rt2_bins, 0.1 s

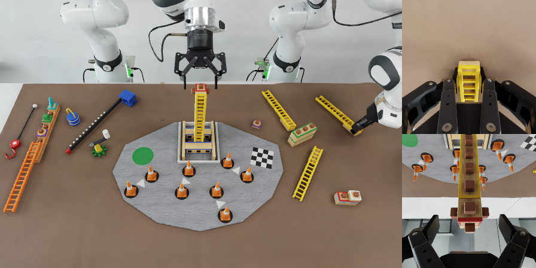R 454 -11 287, 71 1 -70, -1 100 1, 87. L 403 605 24, -16 -7 -98, 45 -89 -1, 33. Camera 1055 -45 890, -59 4 -81, 3 100 3

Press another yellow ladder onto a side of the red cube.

0 128 128 128 128 128 128 0 128 128 128 128 128 128 161
